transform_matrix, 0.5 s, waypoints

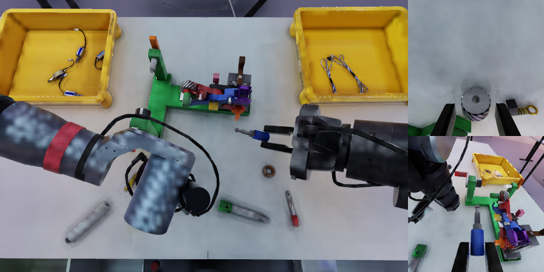R 258 -110 215, 28 83 -48, 96 -20 20, 16. L 216 109 31, 19 18 -97, -69 72 0, 45. Camera 143 3 602, 29 0 -96, 1 -100 0
right matrix: -0.071 0.958 0.276 0.258 0.519 -0.201 0.831 -0.110 0.852 0.202 -0.483 0.215; gripper: 0.016
left matrix: -0.695 -0.695 0.186 0.216 -0.670 0.719 0.182 0.109 -0.260 0.002 -0.966 0.031; gripper: 0.045

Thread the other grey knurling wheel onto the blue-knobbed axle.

right matrix: -0.073 0.958 0.276 0.258 0.519 -0.200 0.831 -0.110 0.851 0.204 -0.483 0.215; gripper: 0.000
left matrix: -0.697 -0.693 0.183 0.216 -0.669 0.721 0.180 0.110 -0.256 0.003 -0.967 0.024
